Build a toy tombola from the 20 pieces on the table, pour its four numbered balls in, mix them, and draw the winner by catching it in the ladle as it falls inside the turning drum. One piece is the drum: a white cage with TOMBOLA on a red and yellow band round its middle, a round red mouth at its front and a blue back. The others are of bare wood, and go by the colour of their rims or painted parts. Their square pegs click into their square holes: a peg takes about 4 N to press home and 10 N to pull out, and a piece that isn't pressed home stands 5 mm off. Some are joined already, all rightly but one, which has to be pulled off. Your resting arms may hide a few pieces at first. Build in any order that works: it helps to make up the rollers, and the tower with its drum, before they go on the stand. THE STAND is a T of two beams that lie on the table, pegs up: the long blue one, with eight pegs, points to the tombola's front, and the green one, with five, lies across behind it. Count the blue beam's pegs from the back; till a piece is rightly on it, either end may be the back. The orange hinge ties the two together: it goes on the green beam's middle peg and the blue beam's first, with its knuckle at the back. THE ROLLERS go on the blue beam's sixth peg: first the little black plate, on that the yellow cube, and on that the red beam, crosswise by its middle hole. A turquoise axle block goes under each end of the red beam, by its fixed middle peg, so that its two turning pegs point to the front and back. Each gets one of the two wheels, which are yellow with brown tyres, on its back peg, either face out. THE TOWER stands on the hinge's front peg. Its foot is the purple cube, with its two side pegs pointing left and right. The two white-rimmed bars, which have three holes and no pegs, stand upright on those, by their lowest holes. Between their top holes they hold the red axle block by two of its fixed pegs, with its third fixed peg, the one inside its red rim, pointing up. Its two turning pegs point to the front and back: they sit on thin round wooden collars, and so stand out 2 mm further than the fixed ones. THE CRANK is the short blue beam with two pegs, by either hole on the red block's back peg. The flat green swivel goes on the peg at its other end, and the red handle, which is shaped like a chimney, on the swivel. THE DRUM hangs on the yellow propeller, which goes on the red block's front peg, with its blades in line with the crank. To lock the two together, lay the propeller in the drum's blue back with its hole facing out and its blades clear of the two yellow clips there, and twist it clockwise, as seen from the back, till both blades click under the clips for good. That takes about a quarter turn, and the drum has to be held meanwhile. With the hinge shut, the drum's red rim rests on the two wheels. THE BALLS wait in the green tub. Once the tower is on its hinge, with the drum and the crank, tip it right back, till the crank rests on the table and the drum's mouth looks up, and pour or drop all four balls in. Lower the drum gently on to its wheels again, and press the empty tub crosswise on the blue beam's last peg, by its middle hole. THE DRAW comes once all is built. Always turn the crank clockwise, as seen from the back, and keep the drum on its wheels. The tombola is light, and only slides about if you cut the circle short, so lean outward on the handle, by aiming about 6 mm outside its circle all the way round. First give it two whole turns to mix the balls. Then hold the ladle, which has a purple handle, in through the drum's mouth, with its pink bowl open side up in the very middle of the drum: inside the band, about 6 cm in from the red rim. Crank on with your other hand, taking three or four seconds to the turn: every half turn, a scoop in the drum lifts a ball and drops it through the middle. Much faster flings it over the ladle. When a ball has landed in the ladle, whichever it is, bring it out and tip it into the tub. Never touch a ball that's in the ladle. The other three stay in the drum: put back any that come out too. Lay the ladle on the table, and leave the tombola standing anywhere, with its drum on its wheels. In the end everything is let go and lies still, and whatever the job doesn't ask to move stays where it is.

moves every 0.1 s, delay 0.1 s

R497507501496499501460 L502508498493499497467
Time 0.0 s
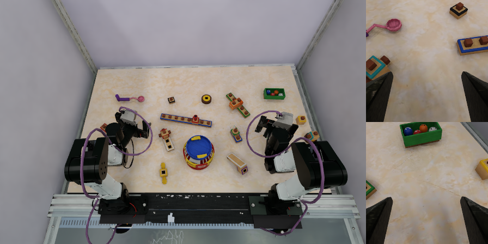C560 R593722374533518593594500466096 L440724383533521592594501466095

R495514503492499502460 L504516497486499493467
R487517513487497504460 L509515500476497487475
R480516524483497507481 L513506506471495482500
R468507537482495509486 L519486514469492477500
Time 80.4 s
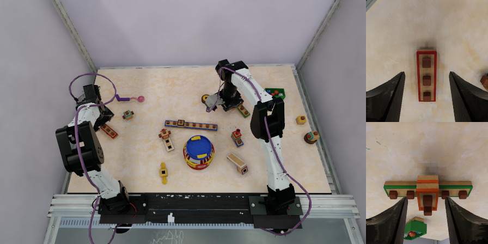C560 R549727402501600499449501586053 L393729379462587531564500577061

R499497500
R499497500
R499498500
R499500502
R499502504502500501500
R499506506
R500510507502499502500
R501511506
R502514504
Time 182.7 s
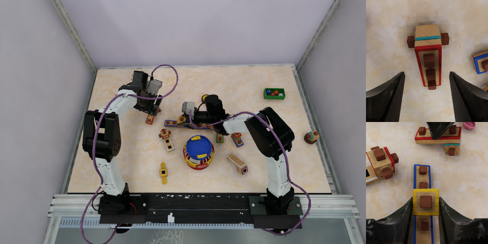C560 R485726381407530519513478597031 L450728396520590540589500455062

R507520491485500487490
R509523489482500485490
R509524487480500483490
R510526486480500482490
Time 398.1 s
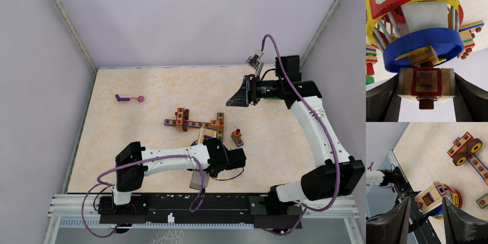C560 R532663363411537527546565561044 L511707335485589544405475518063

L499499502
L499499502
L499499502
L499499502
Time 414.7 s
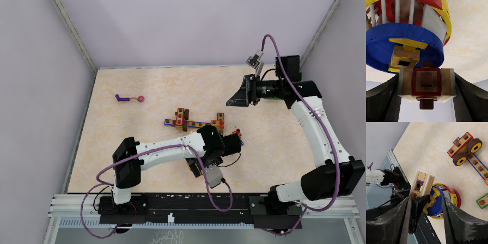C560 R532663363411537527546564561044 L502708332488597519414499449063

L535494512508500478490
L535492512508500478490
L535492512508500478490
L536489512508500478490
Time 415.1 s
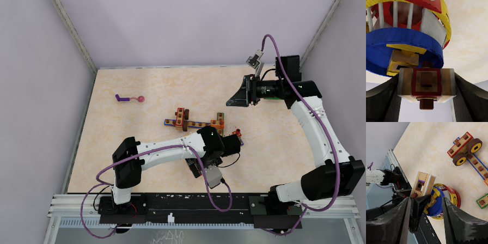C560 R532663363411537527546564561044 L502709332487597518414498449063

L536488513508500478490
L536488512508500478490
L536488512508500478490
L535489512508500479490
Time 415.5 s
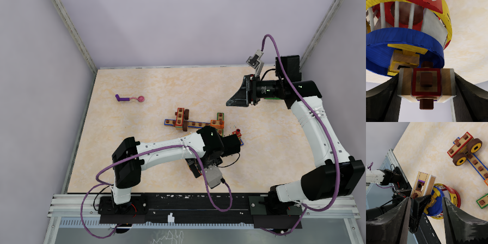C560 R532663363411537527546564561044 L503709332489598519414500449063

L533491512507500481490
L532496511506500484490
L529500509505500487490
L525501508504500489490
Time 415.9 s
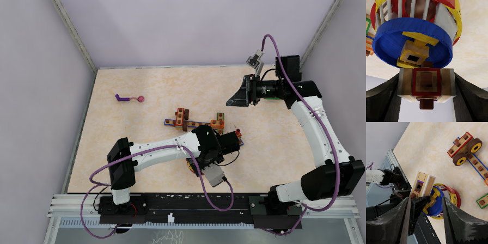C560 R532663363411537527546564561044 L505706333497598522414509449063

L521501506503500491490
L517500505502500493490
L513500504502500495490
L509501502501500497490
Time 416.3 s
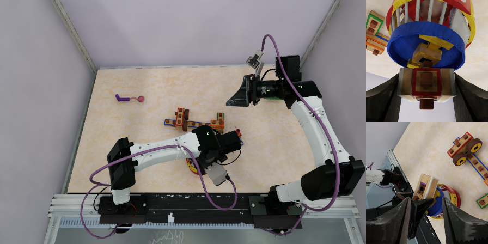C560 R532663363411537527546564561044 L509706334504597524415516449063

L506501501
L503501500
hold
hold
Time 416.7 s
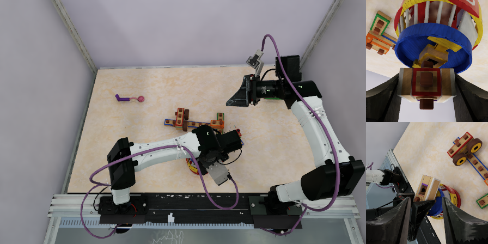C560 R532663363411537527546564561044 L511706335506597525416518449063

hold
hold
hold
hold
hold
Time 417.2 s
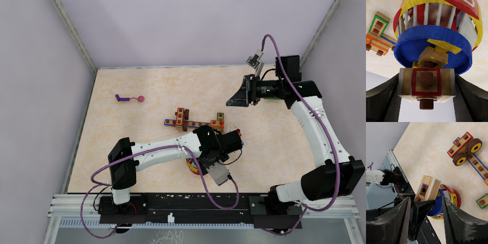C560 R532663363411537527546564561044 L511707335505597524416517449063

hold
hold
hold
hold
hold
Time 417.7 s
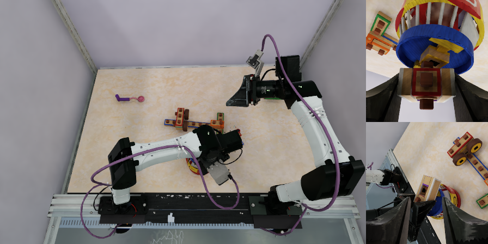C560 R532663363411537527546564561044 L511706335506597525416518449063

L499501500
L498501500
L497502500
L496503499
L496504499
L495504499
L495504498
L495504498
L495504498
L495504499
L496503499
L496502499
L496502499
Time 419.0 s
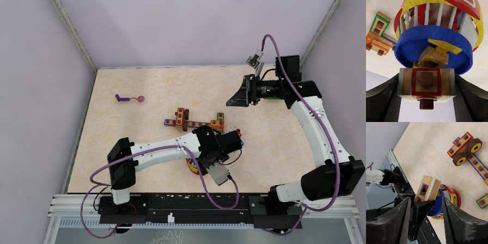C560 R532663363411537527546564561044 L511707335506597525416518449063

L496502499
L497502499
L498502500
L498502500
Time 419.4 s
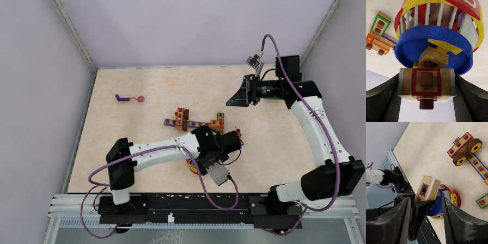C560 R532663363411537527546564561044 L511707335507597525416519449063

L498502500
L498502500
L498502500
L498502500
L498502500
L498502500
L498501500
L497501500
L496501499
L494501499
L493501499
L493501499
L494501499
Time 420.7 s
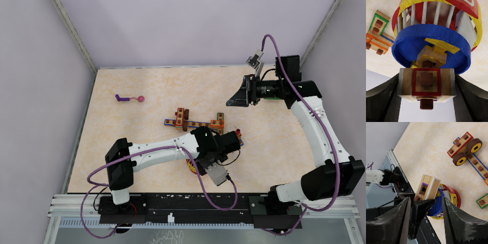C560 R532663363411537527546564561044 L510707335506596526416519450063

L495501499
L495502499
L495502499
L495503499
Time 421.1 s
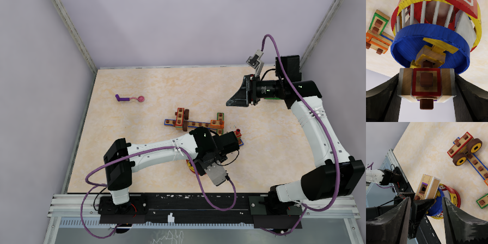C560 R532663363411537527546564561044 L509707335507596526416520450063

L495503499
L495503499
L495503499
L495503499
L495503499
L495503499
L496503499
L496503499
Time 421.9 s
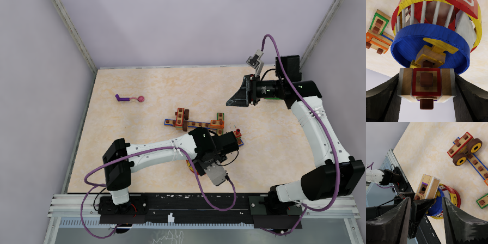C560 R532663363411537527546564561044 L509707335508596526416521450063

L496503499
L496502499
L496502499
L496502499
L496502499
L496502499
L496502500
L495501500
L495501500
L494501500
L494502500
L495502499
L500501500
L501502499
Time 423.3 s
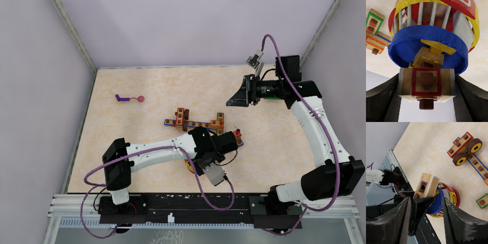C560 R532663363411537527546564561044 L507708335506597525416518450063

L500502499
L501501499
L502502499
L502502499
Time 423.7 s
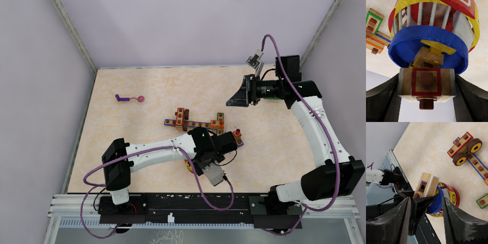C560 R532663363411537527546564561044 L507708335505597526416518450063

L502501499
L502501499
L502501499
L502501499
L502501499
L502501499
L502501499
L502501499
L502502499
L496503498498499504490
L490504496497499510490
L494505497498505512490
L499505497498511513490
L506506498499520511490
L509507498499526510490
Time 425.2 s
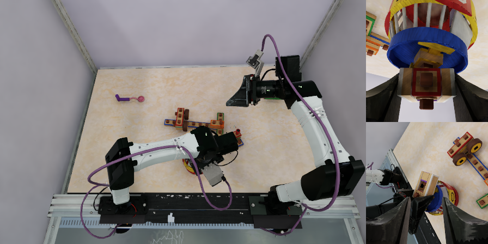C560 R532663363411537527546564561044 L505708335498597525412510453063

L512507497499529508490
L514506496499530506490
L514504496499526502490
L514506495498522499490
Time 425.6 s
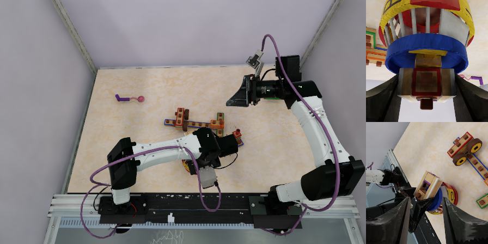C560 R532663363411537527546564561044 L505709335493597524404500474063

L511511494497515498490
L509515492496510498490
L506518490495506500490
L504522488493504502490
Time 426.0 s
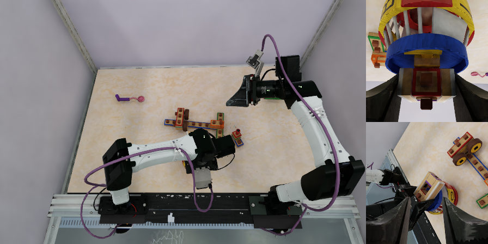C560 R532663363411537527546564561044 L505709335496597526401500486063

L504522488493503502490
L504522488493503503490
L503521488493503503490
L503522488492503503490
